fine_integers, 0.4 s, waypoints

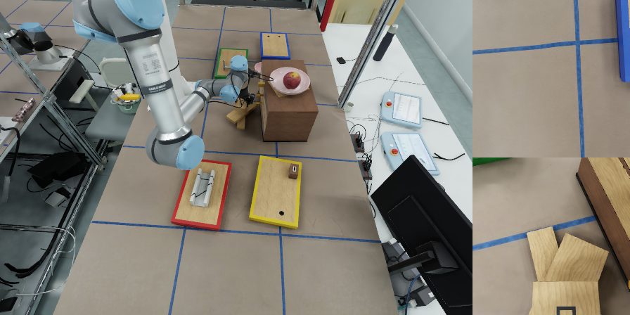R 406 -134 91, 7 25 -97, 96 -27 0, 61. L 458 829 232, -5 10 -99, -7 -99 -10, 88. Camera 415 -1131 1006, -2 57 -82, 100 5 1
40609,-13392,9114,-23652,-17955,-3084,6074,45781,82928,23167,-30383,1075,786,8762

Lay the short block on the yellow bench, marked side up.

41947,-32270,12554,-23306,-18332,-3250,2004,45784,82925,23170,-30383,1075,784,8762
